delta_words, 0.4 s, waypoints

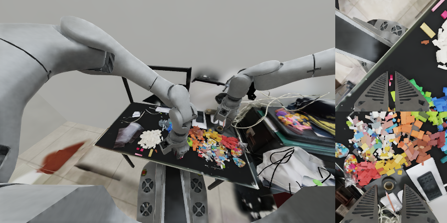R 352 488 417, 15 98 14, -69 0 72, 70. L 50 565 242, 0 100 0, -50 0 87, 15. Base. Camera 597, -1 67 75, 100 1 0

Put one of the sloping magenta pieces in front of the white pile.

R right 0 open 2 L right 1 down 12 near 1 ccw 1 close 1 B500500500
